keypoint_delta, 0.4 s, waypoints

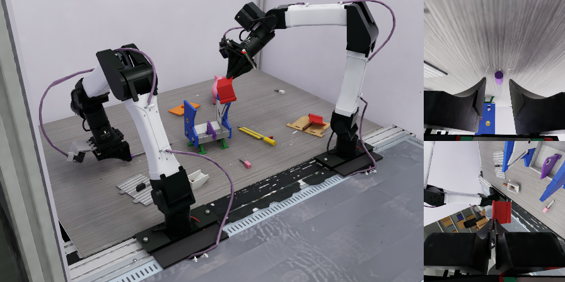R 54 495 1236, -72 55 -42, 48 83 28, 3. L -265 725 1156, 18 98 12, -54 -1 84, 41. Camera 745, 0 50 86, 100 0 0

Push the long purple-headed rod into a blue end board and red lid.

R500500500502504501498496499 L499506502506500495502499503
